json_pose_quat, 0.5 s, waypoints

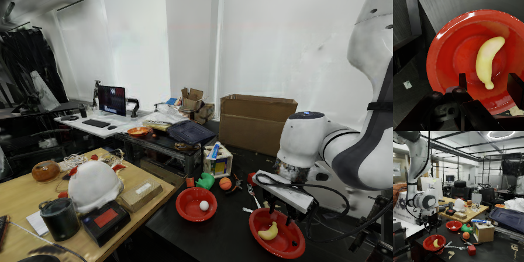R 398 82 129, -3 1 -100, 99 -11 -4, 50. Camera 331 521 563, 69 -63 -36, -67 -74 1
{"arm": {"position": [0.398, 0.082, 0.129], "rotation": [0.014, -0.746, -0.665, 0.011], "gripper": 0.050}}

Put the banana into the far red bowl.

{"arm": {"position": [0.410, 0.073, 0.057], "rotation": [0.002, -0.796, -0.605, 0.002]}}
